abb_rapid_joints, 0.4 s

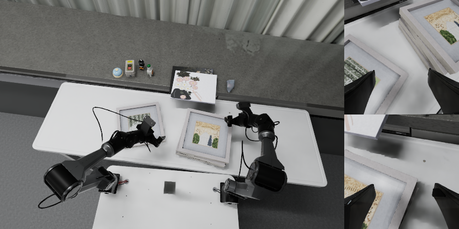R joints -14 84 -55 35 41 -51, 343 -307 145, 53 24 -81, 24 -96 -13, 85. L joints -34 69 -32 -28 16 22, 234 87 135, 50 -49 -72, -64 -76 8, 85. Camera -110 6 1001, 46 1 -89, 7 -100 2
T_ROB_R: MoveAbsJ [-14.1,83.8,-54.9,35.5,41.3,-51.0], vmax, fine, tool0;
T_ROB_R: g_MoveTo 85.3;
T_ROB_L: MoveAbsJ [-33.9,69.2,-32.0,-27.7,16.1,22.1], vmax, fine, tool0;
T_ROB_L: g_MoveTo 85.4;

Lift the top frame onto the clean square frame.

T_ROB_R: MoveAbsJ [-22.5,74.1,-40.8,43.9,50.4,-66.4], vmax, fine, tool0;
T_ROB_R: g_MoveTo 85.5;
T_ROB_L: MoveAbsJ [-40.0,83.6,-47.1,-34.4,23.9,26.0], vmax, fine, tool0;
T_ROB_L: g_MoveTo 85.2;
